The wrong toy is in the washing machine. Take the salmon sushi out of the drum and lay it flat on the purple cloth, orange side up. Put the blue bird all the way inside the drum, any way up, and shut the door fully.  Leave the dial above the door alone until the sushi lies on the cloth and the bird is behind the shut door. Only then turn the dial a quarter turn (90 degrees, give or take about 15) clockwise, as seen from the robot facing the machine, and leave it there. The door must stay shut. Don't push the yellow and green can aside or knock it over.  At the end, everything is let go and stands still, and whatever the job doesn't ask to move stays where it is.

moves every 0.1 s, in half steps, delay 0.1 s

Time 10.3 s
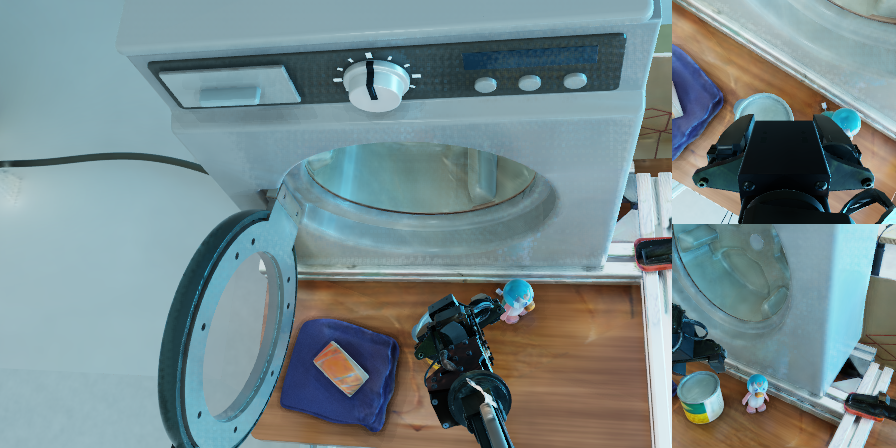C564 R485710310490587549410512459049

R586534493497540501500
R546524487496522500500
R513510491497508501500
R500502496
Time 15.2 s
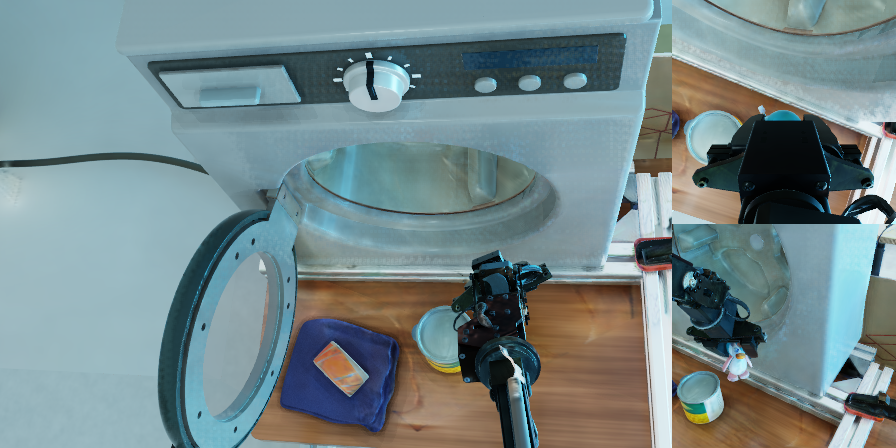C564 R493701317496588548406512470032

R437452592506482501500
R456482612502492501500
R472508616
R485518598495500497500
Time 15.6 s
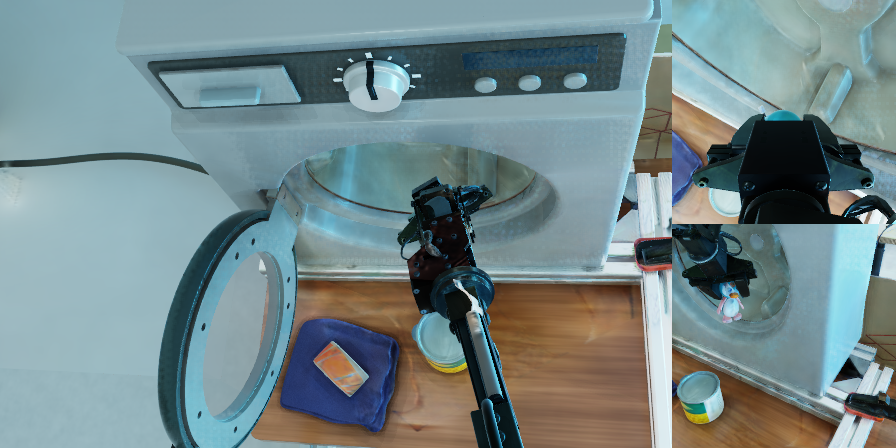C564 R481692336489585552410514459032

R490522575495502497500
R495524547
R498526526496500498500
R501518512496500498518
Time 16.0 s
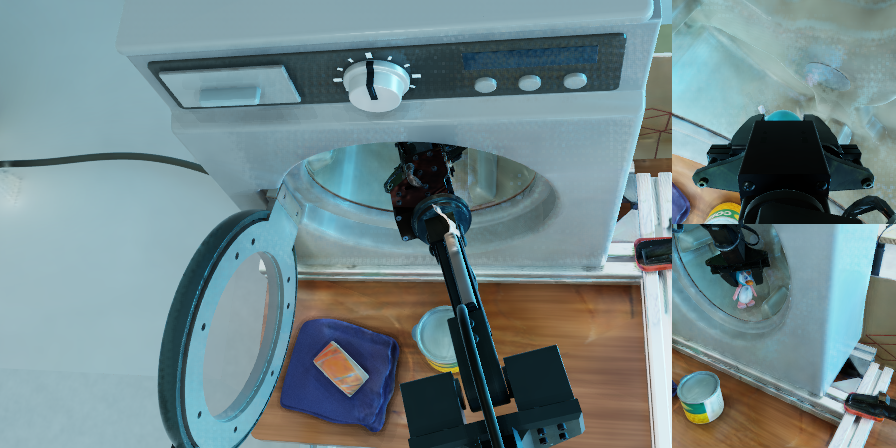C564 R478696350490586550410513459032

R502506505498502499518
R502500501500502500511
hold
R504502500
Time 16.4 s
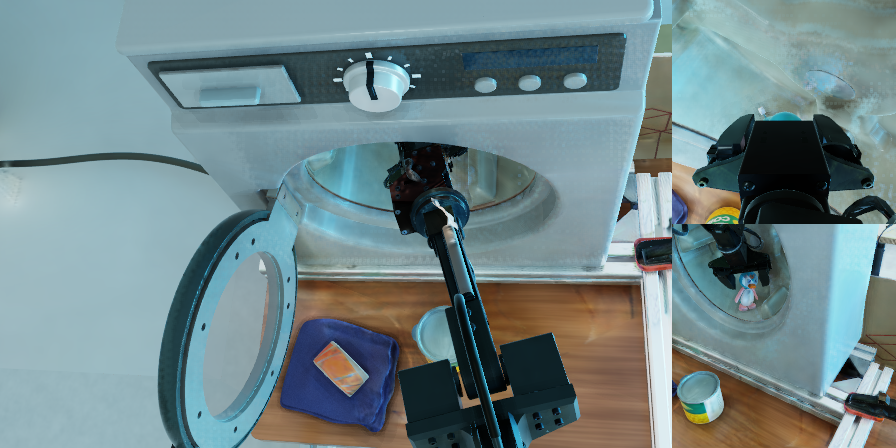C564 R478697351490586549410513459049

R504502500
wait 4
R505488476
R511472450502500501500
R506460420503502504500
R499450406504504506500
R487452395503502508500
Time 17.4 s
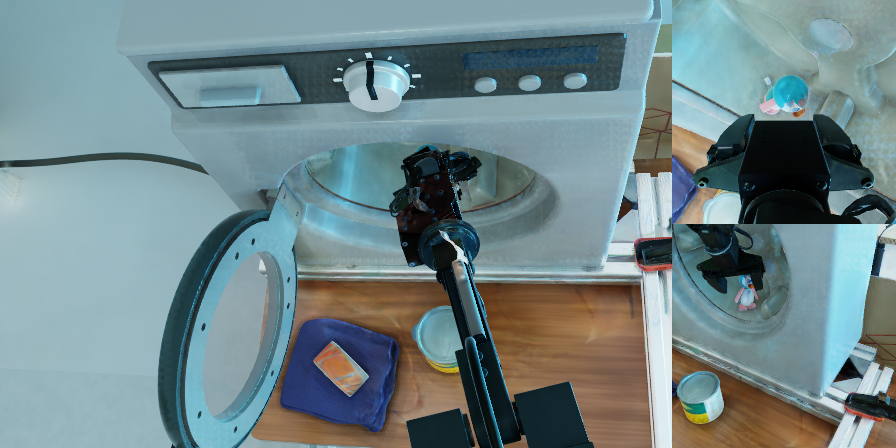C564 R480693340490587549409512461049

R477452388502500510500
R465438394500492509460
R457424405498484508460
R449412423499478506465
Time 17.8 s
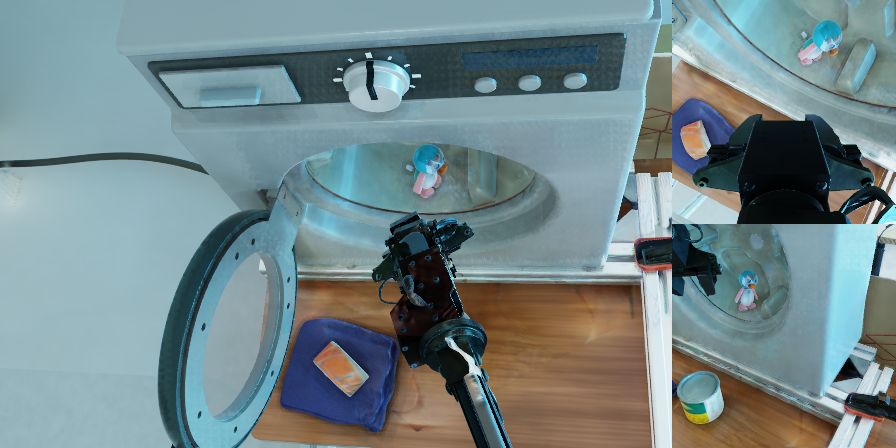C564 R475683318484587547409505459025

R442404436500474504484
R435398446502470505500
R437396447502470505500
R430400452499472506500
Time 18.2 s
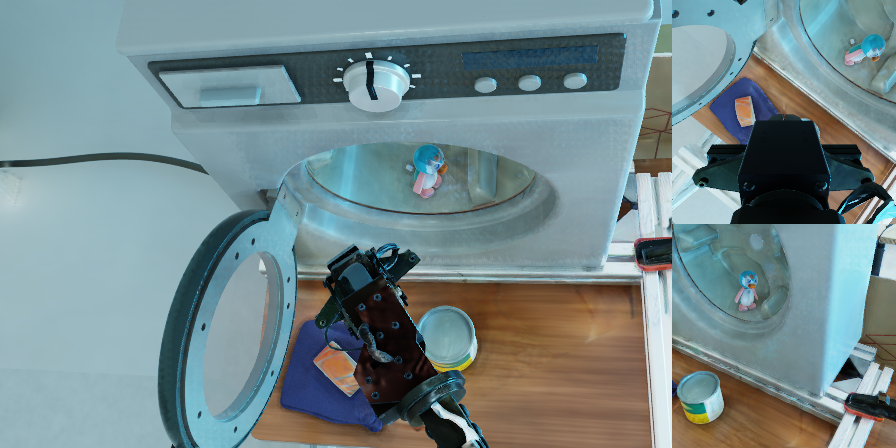C564 R464665305475588540418502443000

R423406458497472505500
R405424476495476502500
R391444491492482498500
R382466504492488494500
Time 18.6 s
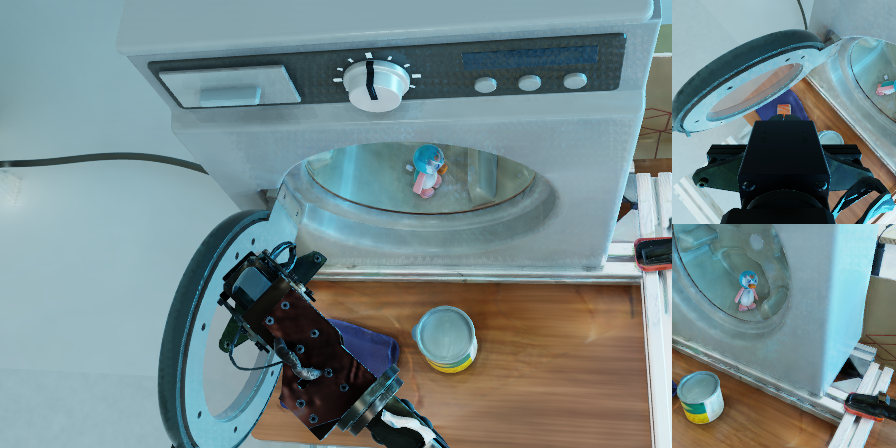C564 R447646298466588533428498431000

R378476512495490491500
R387510518491488487500
R397538519487488485500
R441560511488492488500
